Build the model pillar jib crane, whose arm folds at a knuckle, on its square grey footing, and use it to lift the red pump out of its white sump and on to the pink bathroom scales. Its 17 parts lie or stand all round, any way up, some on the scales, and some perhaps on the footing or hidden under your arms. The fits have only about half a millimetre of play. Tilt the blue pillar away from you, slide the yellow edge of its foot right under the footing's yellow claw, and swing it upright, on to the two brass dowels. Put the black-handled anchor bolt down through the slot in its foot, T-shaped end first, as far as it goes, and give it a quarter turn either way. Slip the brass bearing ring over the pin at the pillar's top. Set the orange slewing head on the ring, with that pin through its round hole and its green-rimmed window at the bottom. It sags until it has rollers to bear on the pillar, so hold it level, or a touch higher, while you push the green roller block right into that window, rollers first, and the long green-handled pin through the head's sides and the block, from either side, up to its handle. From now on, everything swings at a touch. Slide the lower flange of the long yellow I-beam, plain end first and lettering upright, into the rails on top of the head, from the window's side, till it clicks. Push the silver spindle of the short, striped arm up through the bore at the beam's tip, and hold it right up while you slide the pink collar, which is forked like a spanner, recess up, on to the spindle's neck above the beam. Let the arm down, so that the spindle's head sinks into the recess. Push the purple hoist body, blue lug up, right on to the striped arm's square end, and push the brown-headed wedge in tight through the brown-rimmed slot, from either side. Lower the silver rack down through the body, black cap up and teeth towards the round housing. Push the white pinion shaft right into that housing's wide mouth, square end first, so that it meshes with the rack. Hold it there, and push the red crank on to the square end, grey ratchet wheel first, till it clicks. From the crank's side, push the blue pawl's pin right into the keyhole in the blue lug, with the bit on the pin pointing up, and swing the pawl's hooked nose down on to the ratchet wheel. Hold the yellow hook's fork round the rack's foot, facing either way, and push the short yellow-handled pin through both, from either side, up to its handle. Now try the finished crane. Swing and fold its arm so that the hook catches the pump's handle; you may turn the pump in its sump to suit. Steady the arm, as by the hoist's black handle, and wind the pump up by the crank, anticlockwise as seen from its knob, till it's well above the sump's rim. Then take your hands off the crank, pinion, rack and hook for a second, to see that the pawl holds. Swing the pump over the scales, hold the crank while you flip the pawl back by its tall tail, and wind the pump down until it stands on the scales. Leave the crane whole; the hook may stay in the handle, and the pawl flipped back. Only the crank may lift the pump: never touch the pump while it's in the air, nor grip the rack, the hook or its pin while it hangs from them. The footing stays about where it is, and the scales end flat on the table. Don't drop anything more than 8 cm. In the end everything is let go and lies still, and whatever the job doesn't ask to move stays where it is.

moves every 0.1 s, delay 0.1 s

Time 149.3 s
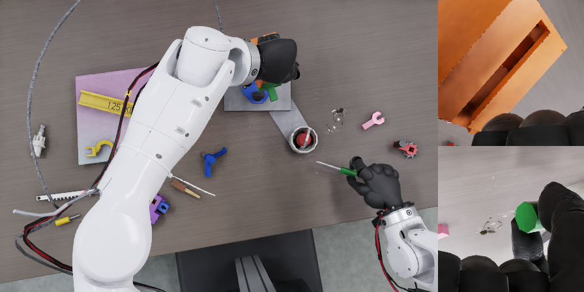C586 R579778253421557523471498404012e648686185 L527729308495599514595500531051e462665226

R498492506501498501491
R496484512503497501491
R493472526507493501491
R490465534509490501491
R491462543512490501491
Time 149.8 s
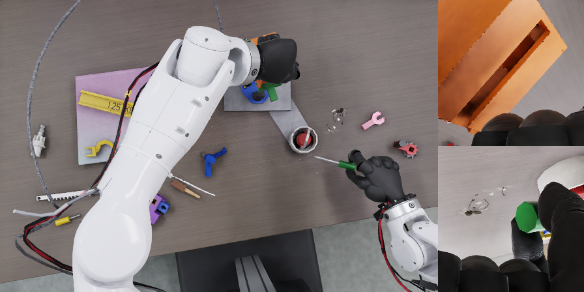C586 R577771258418554519478502402012e648684186 L527729308495599514595500531051e462665226

R491464545513489502491
R491471541511490502491
R493477537509491501491
R492481534509492501491
